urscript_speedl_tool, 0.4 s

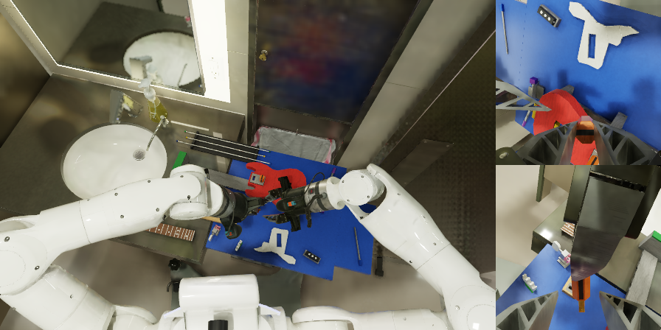R 60 849 281, -73 68 3, -24 -30 92, 28. L 24 864 281, 47 87 14, -88 48 -5, 15. Camera 1083, 1 90 44, 100 -1 0

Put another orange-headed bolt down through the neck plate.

speedl(in_tool([0.001, 0.001, -0.029, 0.00, 0.00, -0.01]), a=5) # right
rq_move(169) # right
speedl(in_tool([0.000, 0.000, 0.000, 0.00, 0.00, 0.00]), a=5) # left
rq_move(255) # left
